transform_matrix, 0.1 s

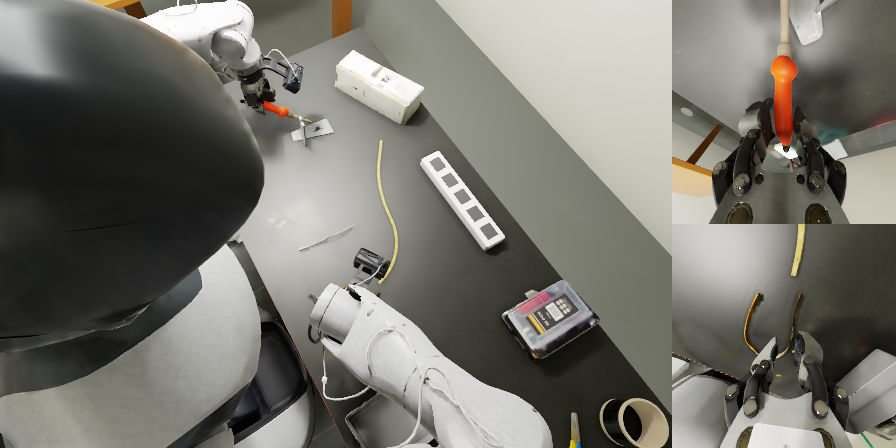R 302 -60 43, 26 15 -95, 54 -84 1, 23. L 351 516 75, 10 -3 -99, -59 -80 -3, 24. Camera 161 -199 970, 19 34 -92, 87 -50 0
right matrix: 0.802 0.539 0.258 0.302 0.517 -0.843 0.151 -0.060 0.299 0.012 -0.954 0.043; gripper: 0.023
left matrix: 0.800 -0.593 0.097 0.351 -0.592 -0.805 -0.033 0.516 0.097 -0.031 -0.995 0.075; gripper: 0.024

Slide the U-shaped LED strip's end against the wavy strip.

right matrix: 0.824 0.498 0.270 0.304 0.475 -0.867 0.150 -0.063 0.309 0.005 -0.951 0.043; gripper: 0.024
left matrix: 0.800 -0.592 0.097 0.351 -0.592 -0.805 -0.032 0.515 0.097 -0.032 -0.995 0.074; gripper: 0.000
